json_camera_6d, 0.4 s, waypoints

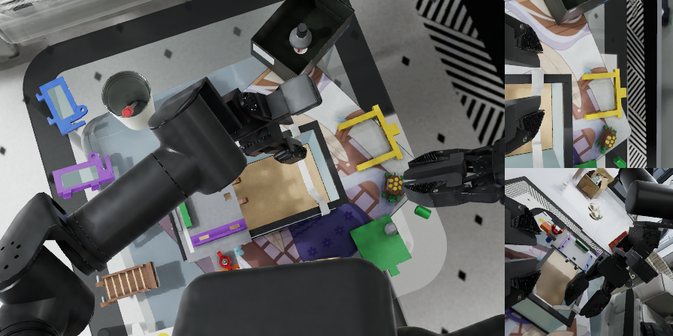R 228 18 893, -88 10 46, 29 -65 70, 16. L 71 -61 1090, 47 3 88, 33 92 -21, 35. Camera 1174, 0 -21 -98
{"right": {"position": [0.228, 0.018, 0.893], "rotation": [-0.371, -0.753, -0.543, 0.290, -0.649, 0.703], "gripper": 0.016}, "left": {"position": [0.071, -0.061, 1.090], "rotation": [0.816, -0.390, -0.426, 0.332, 0.921, -0.206], "gripper": 0.035}}

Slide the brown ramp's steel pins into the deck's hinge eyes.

{"right": {"position": [0.228, 0.018, 0.893], "rotation": [-0.370, -0.754, -0.543, 0.289, -0.649, 0.704], "gripper": 0.016}, "left": {"position": [0.068, -0.065, 1.084], "rotation": [0.816, -0.389, -0.428, 0.331, 0.921, -0.205], "gripper": 0.037}}
